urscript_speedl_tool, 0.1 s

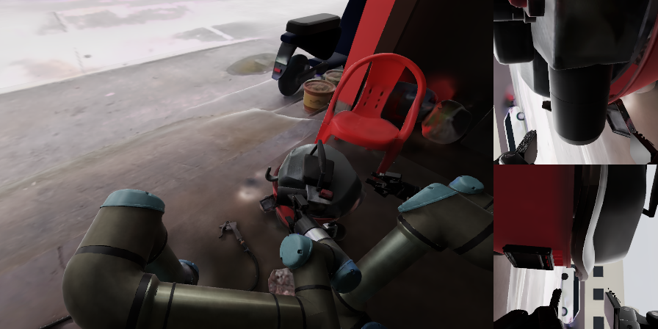R 565 718 616, -84 -2 54, 1 -100 -2, 44. L 158 659 427, -25 40 88, -4 91 -42, 88. Camera 989, 1 72 70, 100 -1 0

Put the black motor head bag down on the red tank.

halt
